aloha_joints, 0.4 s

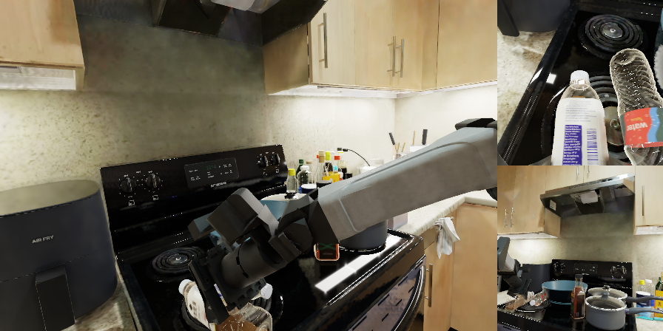R joints 39 116 92 -17 20 16, 449 299 52, 77 18 -62, 24 -97 1, 57. Camera 87 470 368, 81 -56 -15, -58 -81 -7
[0.674, 2.031, 1.614, -0.300, 0.345, 0.271, 0.77]

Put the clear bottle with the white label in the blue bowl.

[0.692, 1.964, 1.872, -0.565, 0.383, 0.268, 0.21]
